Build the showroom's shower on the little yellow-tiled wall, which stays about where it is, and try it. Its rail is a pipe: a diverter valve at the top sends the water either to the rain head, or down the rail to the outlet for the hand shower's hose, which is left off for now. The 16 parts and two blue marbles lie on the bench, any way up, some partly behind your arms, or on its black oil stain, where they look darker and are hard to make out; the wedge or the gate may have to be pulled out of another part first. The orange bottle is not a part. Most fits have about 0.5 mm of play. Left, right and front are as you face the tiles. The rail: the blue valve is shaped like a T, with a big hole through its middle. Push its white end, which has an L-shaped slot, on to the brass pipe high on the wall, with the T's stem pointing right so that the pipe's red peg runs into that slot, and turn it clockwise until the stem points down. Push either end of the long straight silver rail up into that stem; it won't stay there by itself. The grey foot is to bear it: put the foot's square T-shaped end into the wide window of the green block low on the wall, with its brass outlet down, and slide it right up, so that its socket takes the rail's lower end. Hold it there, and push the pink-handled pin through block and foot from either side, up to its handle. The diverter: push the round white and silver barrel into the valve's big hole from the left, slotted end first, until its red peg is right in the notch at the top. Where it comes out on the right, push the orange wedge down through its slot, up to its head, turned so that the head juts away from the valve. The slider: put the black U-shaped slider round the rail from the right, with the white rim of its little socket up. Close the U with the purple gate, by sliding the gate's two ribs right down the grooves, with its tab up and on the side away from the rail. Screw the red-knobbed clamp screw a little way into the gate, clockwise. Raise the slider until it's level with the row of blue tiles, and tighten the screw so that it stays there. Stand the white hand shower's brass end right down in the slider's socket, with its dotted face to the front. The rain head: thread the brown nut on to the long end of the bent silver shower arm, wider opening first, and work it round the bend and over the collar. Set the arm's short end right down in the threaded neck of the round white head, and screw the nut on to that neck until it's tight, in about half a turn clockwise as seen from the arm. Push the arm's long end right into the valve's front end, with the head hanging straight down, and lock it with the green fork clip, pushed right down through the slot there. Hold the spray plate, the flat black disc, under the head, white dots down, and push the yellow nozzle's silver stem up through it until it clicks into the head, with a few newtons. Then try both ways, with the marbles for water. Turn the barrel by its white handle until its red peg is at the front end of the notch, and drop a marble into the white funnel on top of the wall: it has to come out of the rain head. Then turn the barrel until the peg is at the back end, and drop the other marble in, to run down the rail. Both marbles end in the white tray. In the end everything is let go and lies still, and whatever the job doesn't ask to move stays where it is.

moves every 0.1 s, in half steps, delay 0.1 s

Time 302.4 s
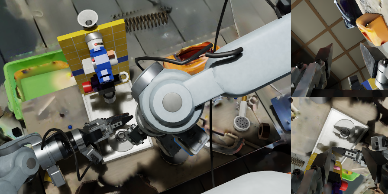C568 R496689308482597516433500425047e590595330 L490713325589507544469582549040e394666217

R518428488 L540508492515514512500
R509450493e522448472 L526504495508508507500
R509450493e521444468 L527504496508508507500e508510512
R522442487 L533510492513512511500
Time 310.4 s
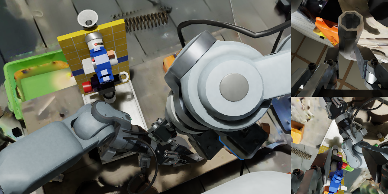C568 R507656300481597518433501425047e608566305 L532731300586548484490546588022e406660256

L444486510470482494490
L444486512467482496490
L445486515467482496490
L443486514468482494490
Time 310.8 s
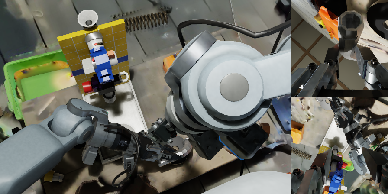C568 R507656300481597518433501425047e608566305 L522727302590541484482566573022e401658251

L443486514466482493490
L442488516465482495490
L444488516467482496490
L442486516468482494490e481472493
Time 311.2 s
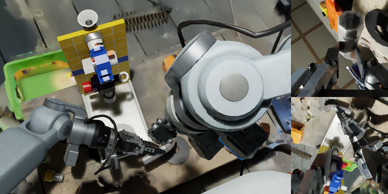C568 R507656300481597518433501425047e608566305 L511724304593533486478583552022e398657247

L442486516468482494490e482466497
L438492514468484498490
L438490514467482496490
L440490515467482496490
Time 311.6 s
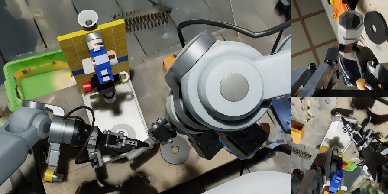C568 R507656300481597518433501425047e608566305 L500720307596526491478593528022e395652245

L440492515467482496490e487464506
L447492513470484494490e490442526
L449502510475488499490
L461506506478490500490
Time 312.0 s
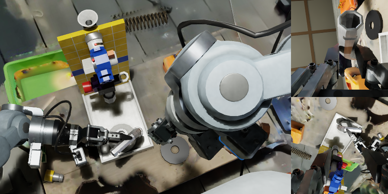C568 R507656300481597518433501425047e608566305 L489717310598520498480598504022e392645246

L473504504483492500490e503460529
L478504502486494499490
L480504503489496500490
L482504502489496500490e506476522
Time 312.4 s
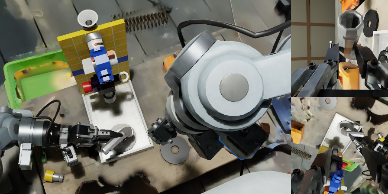C568 R507656300481597518433501425047e608566305 L483717311598518502482598491022e393638251

L484500502492496499490e507474524
L489504500
L488506502494498500490
L490500504492496499490e509482521
